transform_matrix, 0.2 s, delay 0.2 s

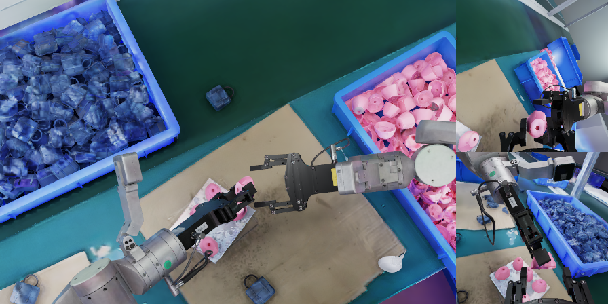R 355 -129 156, 39 89 -24, 91 -32 28, 49. L 360 -92 159, 25 -92 -30, -39 -38 84, 28. Camera 169 26 1011, 29 -14 -95, -45 -89 0
right matrix: -0.169 0.907 0.386 0.355 0.324 -0.318 0.891 -0.129 0.931 0.276 -0.240 0.156; gripper: 0.049
left matrix: 0.887 -0.388 0.251 0.360 0.095 -0.378 -0.921 -0.092 0.452 0.841 -0.298 0.159; gripper: 0.028

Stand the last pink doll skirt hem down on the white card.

right matrix: -0.170 0.906 0.388 0.347 0.324 -0.320 0.890 -0.147 0.931 0.277 -0.239 0.161
left matrix: 0.813 -0.569 0.125 0.362 -0.134 -0.392 -0.910 -0.065 0.567 0.723 -0.395 0.160; gripper: 0.018
